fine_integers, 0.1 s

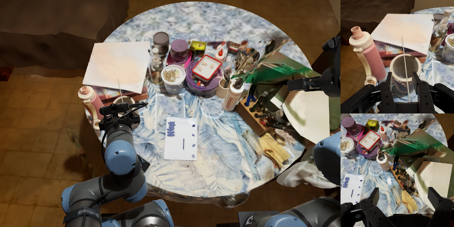R 381 -319 419, 48 2 -88, 2 -100 -1, 88. L 407 258 230, 76 23 -61, 24 -97 -7, 39. Camera 32 58 940, 46 1 -89, -1 -100 -2
38106,-31945,41861,-30286,-328,-7761,8760,40740,25799,23003,-26676,-2734,-12874,3929

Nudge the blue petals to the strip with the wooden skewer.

38107,-31945,41863,-30286,-328,-7762,8760,40831,25610,22485,-26564,-2775,-12959,3940
